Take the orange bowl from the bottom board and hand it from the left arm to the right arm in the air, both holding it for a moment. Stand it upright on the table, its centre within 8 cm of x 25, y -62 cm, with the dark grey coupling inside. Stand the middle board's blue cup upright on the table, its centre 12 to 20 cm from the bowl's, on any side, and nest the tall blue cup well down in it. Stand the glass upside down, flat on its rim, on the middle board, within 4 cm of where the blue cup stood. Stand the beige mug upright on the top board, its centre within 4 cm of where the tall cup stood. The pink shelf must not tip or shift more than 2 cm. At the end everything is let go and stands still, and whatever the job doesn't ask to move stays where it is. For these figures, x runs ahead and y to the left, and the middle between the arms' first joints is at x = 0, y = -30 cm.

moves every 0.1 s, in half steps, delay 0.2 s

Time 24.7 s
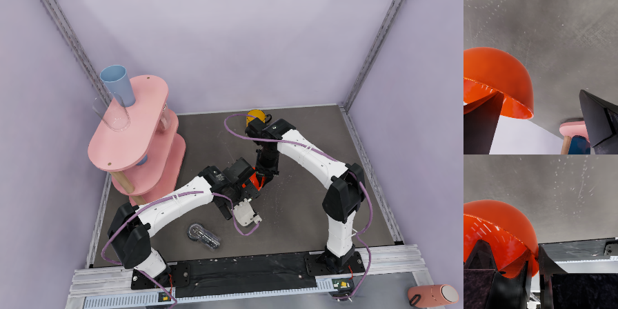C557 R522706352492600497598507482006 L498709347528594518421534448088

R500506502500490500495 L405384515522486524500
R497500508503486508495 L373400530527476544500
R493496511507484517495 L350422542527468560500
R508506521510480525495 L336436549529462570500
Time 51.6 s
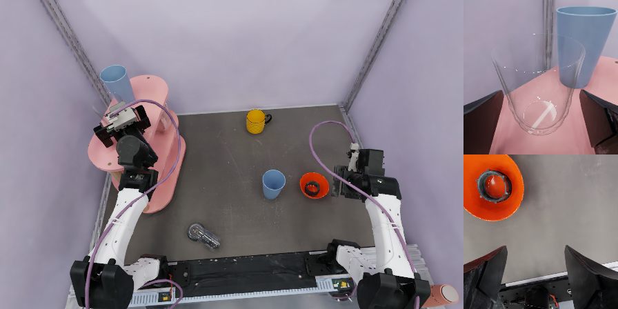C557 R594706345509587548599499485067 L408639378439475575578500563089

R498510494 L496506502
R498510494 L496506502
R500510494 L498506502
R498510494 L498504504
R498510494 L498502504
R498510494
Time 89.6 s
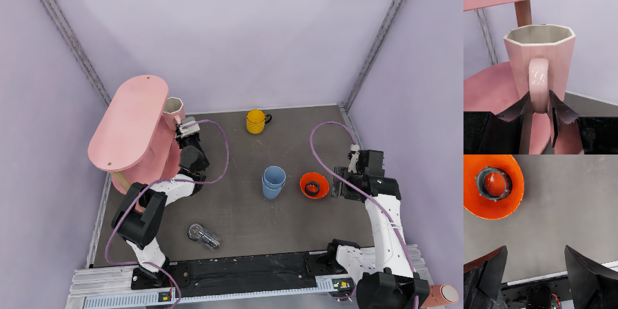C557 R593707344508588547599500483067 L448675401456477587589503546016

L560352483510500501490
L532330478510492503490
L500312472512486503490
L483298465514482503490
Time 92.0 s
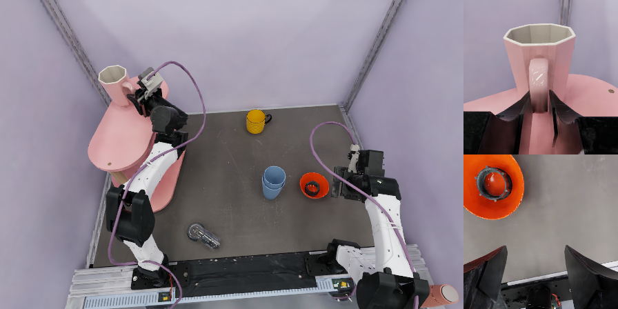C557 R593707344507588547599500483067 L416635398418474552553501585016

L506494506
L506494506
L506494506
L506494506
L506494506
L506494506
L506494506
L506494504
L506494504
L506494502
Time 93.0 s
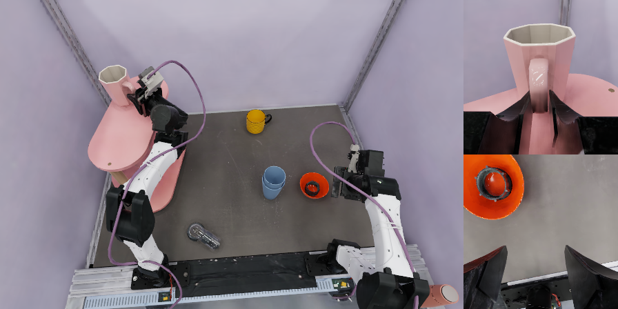C557 R593707344507588547599500483067 L416635398418475552553502585016

L506494502
L504494502
L504494502
L504494502
L506494502
L506494502
L504494502
L504494502502502502540
L506494502502502502540
L504494502502502502540
L504496502500502502537
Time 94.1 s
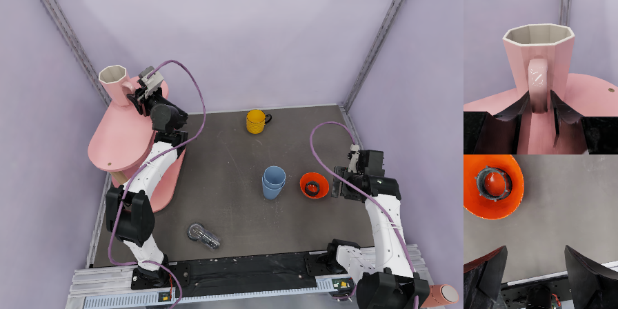C557 R593707344507588547599500483067 L416635398418475552553502585035

L504498502500502502534
L506498502500502502523
L506498502
L506498502
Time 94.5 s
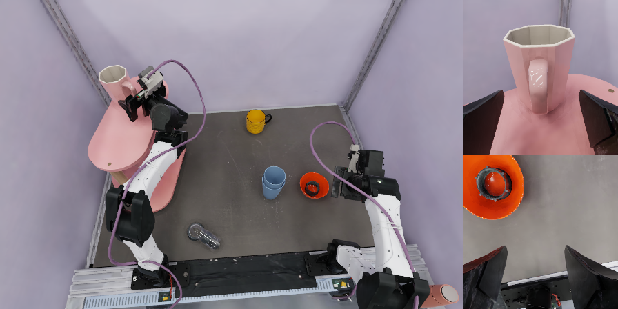C557 R593707344507588547599500483067 L416635398418475552553502585088

L504498502
L504498502
L512500495498500504500
L521502486496500506500
L538498473496502506500
L549496462494504504500
L560496447490510505500
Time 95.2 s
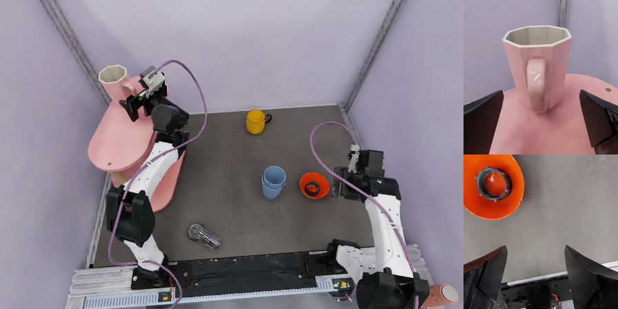C557 R593707344507588547599500483067 L418634398419474553555502584089

L567494435486514505500
L561488433492518503500
L555486440496522502500
L533498460496516504500
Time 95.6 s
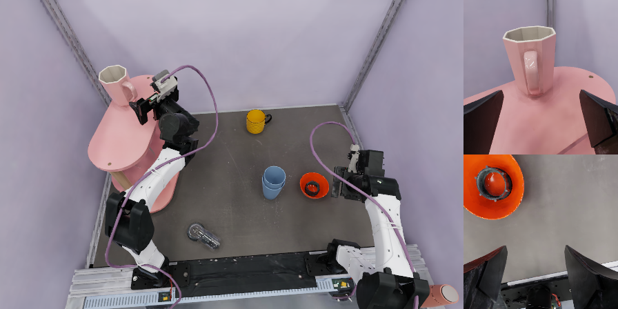C557 R593707344507588547599500483067 L429631392425474560562504579089

L522514480492510505500
L506518498494502504500
L498520506494496502500
L497520510494496502500
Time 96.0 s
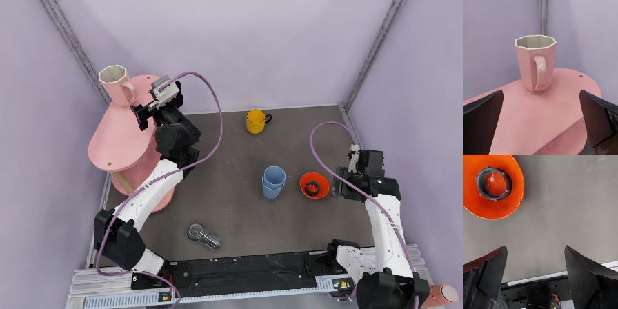C557 R593707344507588547599500483067 L433625383429472565568500574089

L497520510494496502500
L499520510494496502500
L497520510494496502500
L499520510494496502500
L499520510494496502500
L499520510494496502500
L497520510494496502500
L497520510494496502500
L499520510494496502500
L501520508494496502500
L501520508494496502500
L499520510494496502500
L499518510494496502500
L499520510494496502500
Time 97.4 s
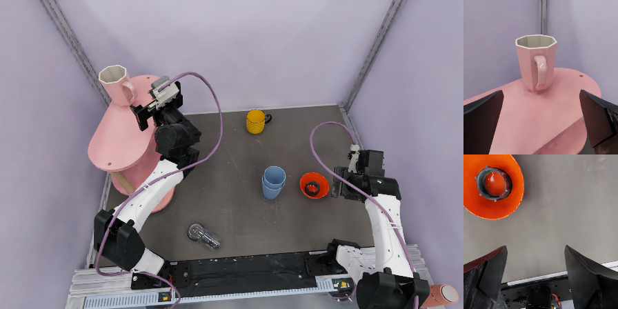C557 R593707344507588547599500483067 L433625383429473565568499574089

L501520510494498502500
L501518510494498502500
L501518510494498502500
L501518510494498504500
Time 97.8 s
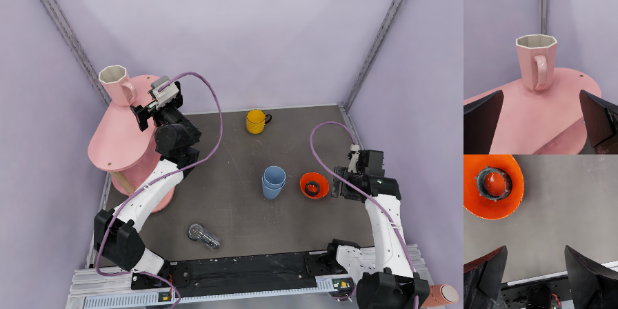C557 R593707344507588547599500483067 L433625383429473565568499574089

L499518510494496504500
L499518510494496504500
L501518510494498502500
L501518510494498502500
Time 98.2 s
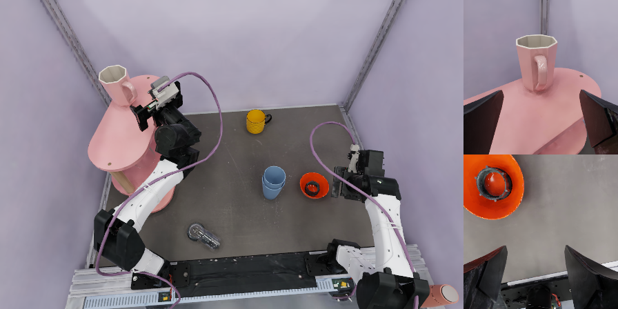C557 R593707344507588547599500483067 L433625383429473565568499574089

done
